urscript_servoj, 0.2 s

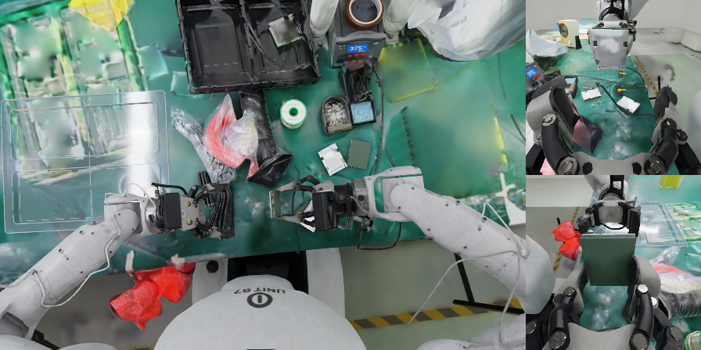R joints -36 -21 9 -118 -48 -38 -15, 248 -35 248, -8 98 -16, 100 8 0, 51. L joints 81 -30 -42 -108 72 -35 43, 234 71 233, 8 -99 12, -100 -8 0, 93. Camera 287 -13 977, 3 2 -100, -1 -100 -2
servoj([-0.6346, -0.3586, 0.1505, -2.0613, -0.8360, -0.6630, -0.2636]) # right
rq_move(147) # right
servoj([1.4115, -0.5306, -0.7269, -1.8782, 1.2624, -0.6090, 0.7540]) # left
rq_move(58) # left

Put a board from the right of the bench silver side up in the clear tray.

servoj([-0.6405, -0.3695, 0.1467, -2.0690, -0.8357, -0.6467, -0.2609]) # right
rq_move(232) # right
servoj([1.4056, -0.5472, -0.7258, -1.8812, 1.2575, -0.6096, 0.7403]) # left
rq_move(57) # left
